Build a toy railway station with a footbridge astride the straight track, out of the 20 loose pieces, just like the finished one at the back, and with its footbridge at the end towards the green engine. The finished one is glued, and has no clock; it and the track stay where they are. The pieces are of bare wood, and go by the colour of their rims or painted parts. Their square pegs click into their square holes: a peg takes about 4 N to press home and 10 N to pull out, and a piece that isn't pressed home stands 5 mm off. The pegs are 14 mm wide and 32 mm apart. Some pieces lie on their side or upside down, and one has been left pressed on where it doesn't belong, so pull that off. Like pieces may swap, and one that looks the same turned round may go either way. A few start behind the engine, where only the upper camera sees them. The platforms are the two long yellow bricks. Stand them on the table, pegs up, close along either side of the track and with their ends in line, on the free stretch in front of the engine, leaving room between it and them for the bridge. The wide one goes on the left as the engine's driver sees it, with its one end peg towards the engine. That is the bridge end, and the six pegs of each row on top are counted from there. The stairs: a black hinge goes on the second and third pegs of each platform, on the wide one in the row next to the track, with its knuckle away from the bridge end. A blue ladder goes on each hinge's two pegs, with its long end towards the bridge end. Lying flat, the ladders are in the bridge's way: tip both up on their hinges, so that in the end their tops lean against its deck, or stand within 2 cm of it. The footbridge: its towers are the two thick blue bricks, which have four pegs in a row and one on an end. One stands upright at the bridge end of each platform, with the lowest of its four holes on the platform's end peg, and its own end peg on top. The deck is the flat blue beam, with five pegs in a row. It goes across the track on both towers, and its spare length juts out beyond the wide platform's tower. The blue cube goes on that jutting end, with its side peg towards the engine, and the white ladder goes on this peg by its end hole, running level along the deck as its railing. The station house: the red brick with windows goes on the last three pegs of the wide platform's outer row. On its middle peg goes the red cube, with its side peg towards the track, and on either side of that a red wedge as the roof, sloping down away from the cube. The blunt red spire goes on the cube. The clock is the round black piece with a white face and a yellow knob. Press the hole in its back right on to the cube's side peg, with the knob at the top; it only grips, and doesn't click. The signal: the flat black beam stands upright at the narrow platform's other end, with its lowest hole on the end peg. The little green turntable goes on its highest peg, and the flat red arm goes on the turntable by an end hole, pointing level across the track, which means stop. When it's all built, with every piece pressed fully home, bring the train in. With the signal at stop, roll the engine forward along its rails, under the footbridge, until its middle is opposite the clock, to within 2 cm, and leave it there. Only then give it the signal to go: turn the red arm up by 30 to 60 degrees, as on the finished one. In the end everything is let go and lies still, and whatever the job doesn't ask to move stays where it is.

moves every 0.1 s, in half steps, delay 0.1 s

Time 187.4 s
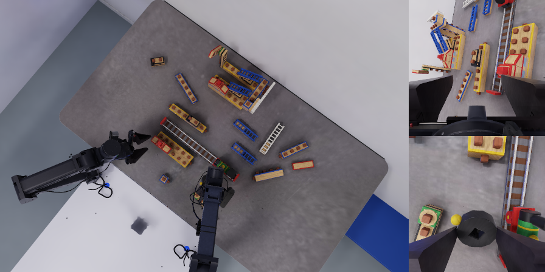C583 R501862246489598518558492581050 L442832282579554529474572436067

R478466524511518522490 L565472463498502474500
R476464522510518525490 L563472464496500474500
R475462523510518527490 L563470461494500475500
R476462522510518525490 L557472466495498476500
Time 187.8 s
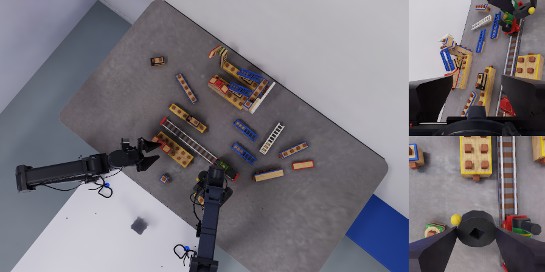C583 R497857250479594525567495574050 L454828274587543525482575436067

R473458524510518530490 L560476471494498477500
R470452530510520535490 L567478476491496477500
R466446535508520539490 L562486490493496483500
R463446534507520540490 L554490506496496488500
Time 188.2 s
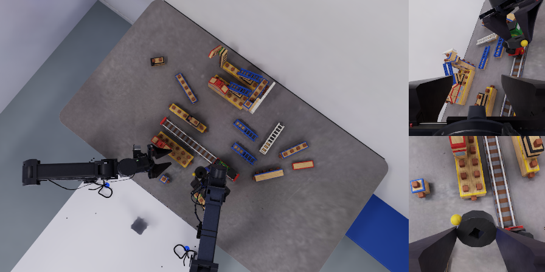C583 R493850255467588534575503566050 L465827267591534524490573433067

R462444533505518544490 L530492510500498493500
R462446533503518545490 L513492508
R463444534500514544490 L505492504
R464444531499512543490 L504494502
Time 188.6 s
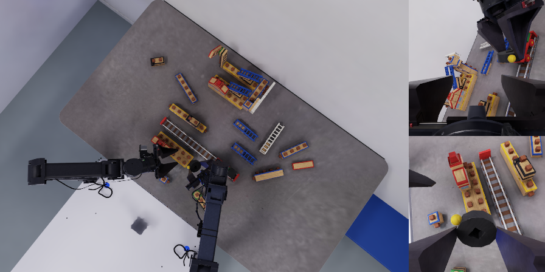C583 R486841262451577540579520558050 L470827268592531524493573432067

R474460519498508531490 L504494502
R476466515498506528490 L504496502
R477466516497504527490 L503496500
R476464518499504526490
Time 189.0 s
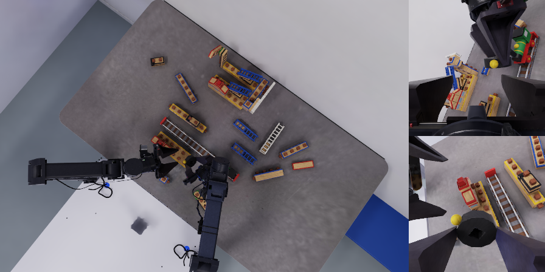C583 R482835266441568543577534553050 L471826268592531524494573432067

R478468514499502523490
R480474510498502521490
R484476509499500518490
R486476508499500516490
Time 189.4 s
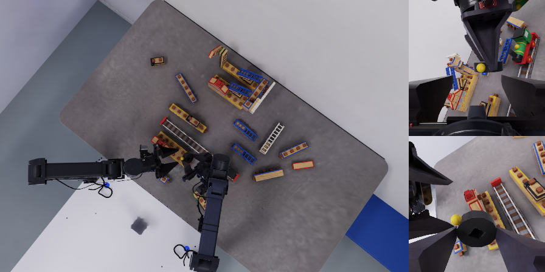C583 R480831269435562543575543551050 L471826268592530524494573432067

R485478506499500516490
R484480505497500517490
R485480506499500516490
R490484503500500510490
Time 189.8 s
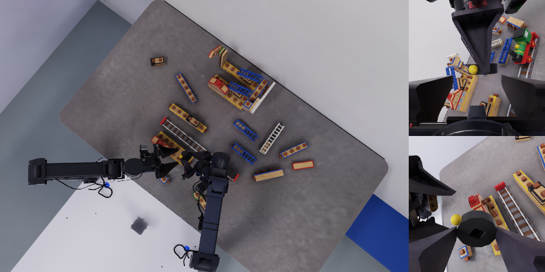C583 R478829270431558543572548550050 L471826268592530524494573432067

R491486501500498507490
R493488500500498507490
R493490497499498506490
R492492496
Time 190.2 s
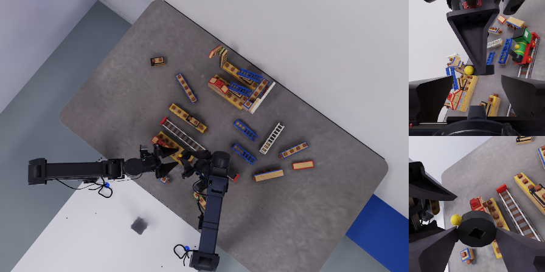C583 R478828271430557543571549550050 L471826268592530524494573432067

R493492497
R493494497
R496496498
hold
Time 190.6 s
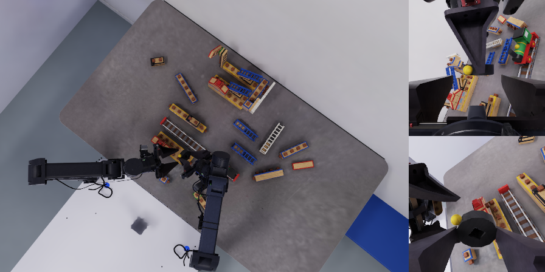C583 R477827271429556543570551550050 L471826268592530524494573432067

hold
hold
L510504503
L519508506
L522510506
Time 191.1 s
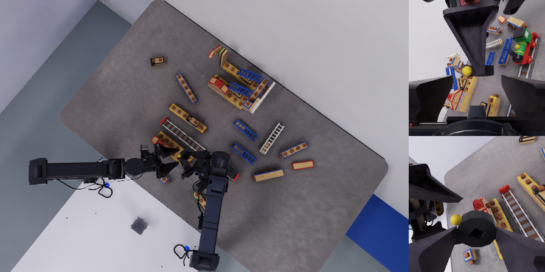C583 R477827271429556543570551550050 L472827269592530524494573432067

L516506505
L514504505
L512504503
L514506502
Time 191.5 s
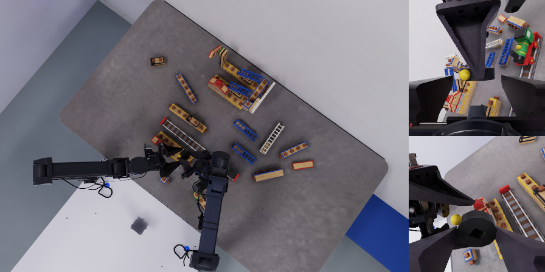C583 R477827271429556543570551550050 L475828269592530524494573432067

L515506504499500498500
L514506505
L507502503499498498460
L503500500497500500460
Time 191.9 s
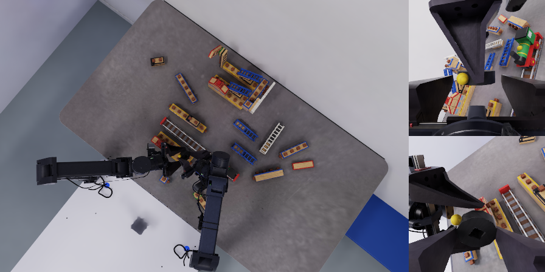C583 R477827270429556543570551550050 L478829270592530524494573432060

L500500500498500501460
L500500500498500501460
L500500500500500500460
L500500500499500498460
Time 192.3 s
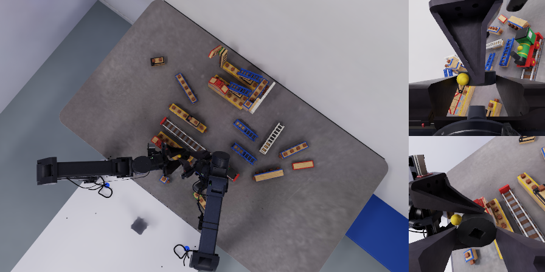C583 R477827270429556543570551550050 L478829270592530524494573432050

hold
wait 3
R500500500500500500515
R500500500500500500515
R500500500500500500513
